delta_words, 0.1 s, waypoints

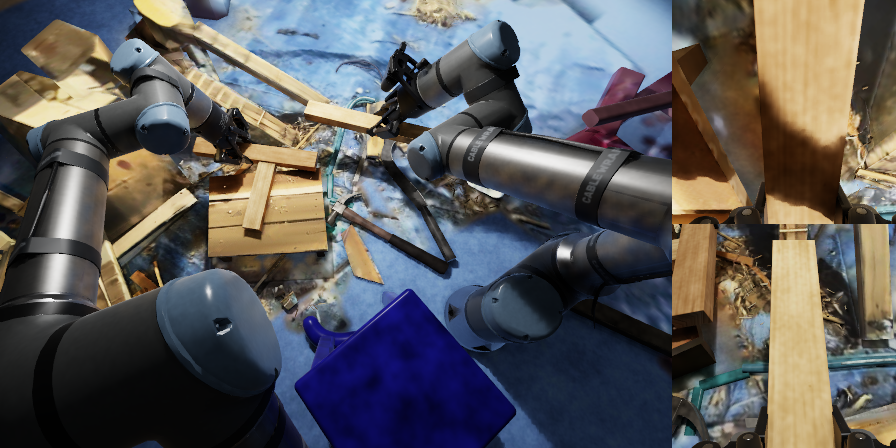R 81 611 496, -55 82 17, 30 0 96, 43. L -229 659 452, 37 93 5, 16 -12 98, 43. Camera 783, -2 93 37, 100 2 0

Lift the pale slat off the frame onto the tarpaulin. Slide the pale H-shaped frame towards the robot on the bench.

R right 65 down 15 away 92 cw 1 close 40 L right 9 up 1 near 21 ccw 1 tipleft 1 close 40
